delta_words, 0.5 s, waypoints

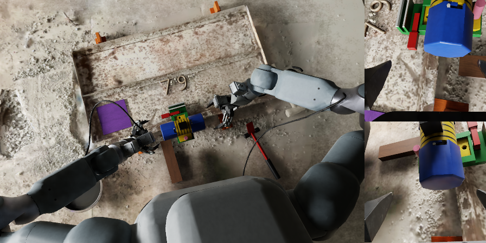R 117 1162 204, -58 74 -34, -25 24 94, 101. L -114 1165 148, 49 76 43, 41 23 -88, 100. Camera 1331, 0 99 16, 100 0 0

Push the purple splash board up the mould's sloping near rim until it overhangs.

R right 36 up 20 near 4 tipaway 0 close 1 L left 50 up 20 away 30 tipnear 9 ccw 19 tipleft 1 open 1
